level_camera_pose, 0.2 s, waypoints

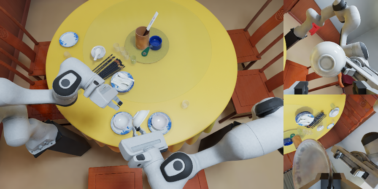R -30 760 160, -42 16 89, -81 -50 -30, 5. L -111 743 261, 76 33 -56, -7 -82 -57, 59. Camera 1264, -1 92 39, 100 1 0
R492690290458516589419450470005 L472686315576533444493418443059

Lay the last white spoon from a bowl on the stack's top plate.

R491688291458513590420447471000 L477685314577532445493418443060
